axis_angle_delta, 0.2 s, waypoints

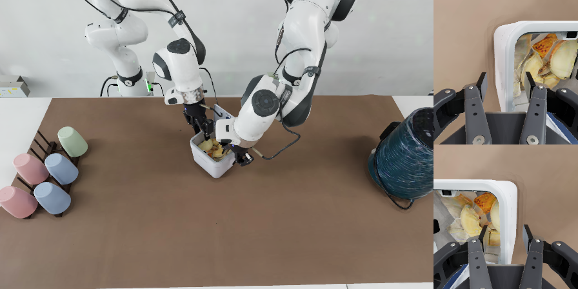R 443 -49 103, 19 18 -97, -70 -67 -26, 51. L 543 48 104, -19 -18 -97, -69 -67 26, 51. Camera 1061 -30 886, -59 3 -81, 3 100 2

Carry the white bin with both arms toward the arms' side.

right position: -0.1 -0.1 0.2; rotation: 0.37 -0.88 -0.30 0.1; gripper: 5.1
left position: -0.1 0.0 0.0; rotation: -0.83 0.51 -0.23 0.1; gripper: 5.0
